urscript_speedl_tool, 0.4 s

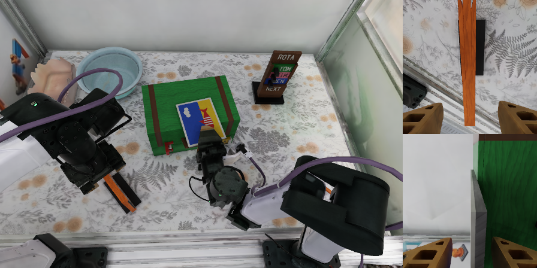R 40 545 304, -20 0 98, -1 100 0, 32. L -195 532 174, 0 100 0, 74 0 68, 46. Camera 702, 5 88 48, 100 -6 0

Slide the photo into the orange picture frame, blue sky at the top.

speedl(in_tool([0.000, 0.000, 0.000, 0.00, 0.00, 0.00]), a=5) # right
rq_move(255) # right
speedl(in_tool([0.001, 0.000, -0.001, -0.01, 0.01, -0.02]), a=5) # left
rq_move(129) # left
